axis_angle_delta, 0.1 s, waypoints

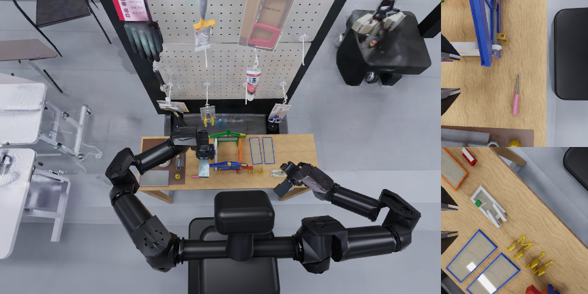R 325 -280 197, 33 7 -94, 65 71 28, 25. L 389 111 230, 0 1 -100, 0 100 1, 33. Camera 63 48 1354, 32 -1 -95, -3 -100 0

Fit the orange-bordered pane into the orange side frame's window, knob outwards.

right position: -0.8 -2.5 -0.8; rotation: -0.57 -0.46 0.68 8.8; gripper: 2.3
left position: 0.0 0.0 0.0; rotation: -0.75 0.13 0.65 0.7; gripper: 3.4
